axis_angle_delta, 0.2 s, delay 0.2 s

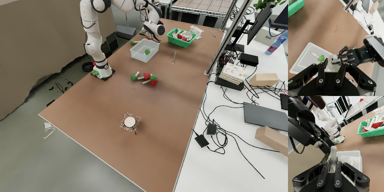R 292 -3 297, -59 69 -43, 77 30 -57, 19. L 297 27 344, 34 -32 -89, 39 -81 44, 52. Camera 851 -1144 874, -31 51 -80, 87 48 -2

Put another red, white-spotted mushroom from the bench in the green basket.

right rotation: -0.38 0.60 -0.70 0.1; gripper: 0.0
left position: 1.2 -1.0 -2.2; rotation: 0.39 -0.12 -0.91 1.1; gripper: 1.1
